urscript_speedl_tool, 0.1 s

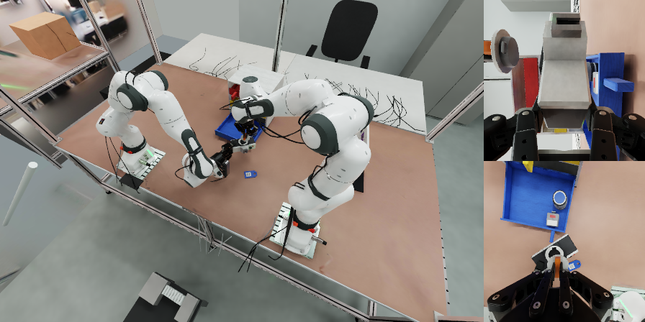R 21 851 800, -4 100 0, 95 4 -32, 12. L -45 938 795, 66 3 75, -3 100 -2, 43. Camera 1069, 0 81 59, 100 0 0

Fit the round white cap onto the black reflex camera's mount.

speedl(in_tool([-0.004, -0.018, 0.016, 0.00, 0.01, -0.12]), a=5) # right
rq_move(255) # right
speedl(in_tool([0.000, 0.000, 0.000, 0.00, 0.00, 0.00]), a=5) # left
rq_move(246) # left
